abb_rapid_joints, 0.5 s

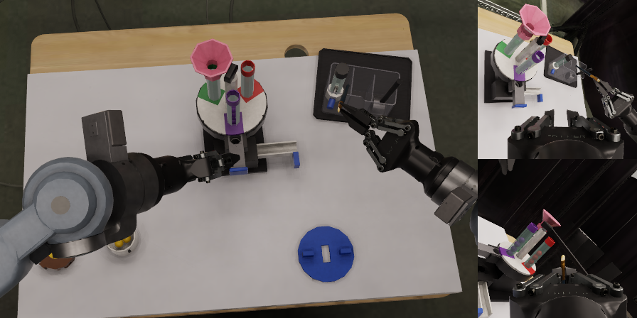R joints -5 22 -61 98 20 24 14, 556 -149 230, 70 70 -11, 57 -46 68, 6. L joints -8 -30 39 -119 -150 26 -46, 466 38 282, 36 -61 -71, -12 -78 61, 20. Camera 175 44 1147, 32 -2 -95, -7 -100 0
T_ROB_R: MoveAbsJ [-5.1,22.2,-61.2,98.1,19.6,24.2,14.0], vmax, fine, tool0;
T_ROB_R: g_MoveTo 5.8;
T_ROB_L: MoveAbsJ [-7.6,-30.1,39.3,-118.6,-150.0,25.7,-45.6], vmax, fine, tool0;
T_ROB_L: g_MoveTo 20.0;

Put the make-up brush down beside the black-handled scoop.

T_ROB_R: MoveAbsJ [-6.0,22.2,-54.7,97.3,43.8,17.8,4.5], vmax, fine, tool0;
T_ROB_R: g_MoveTo 0.0;
T_ROB_L: g_MoveTo 21.1;
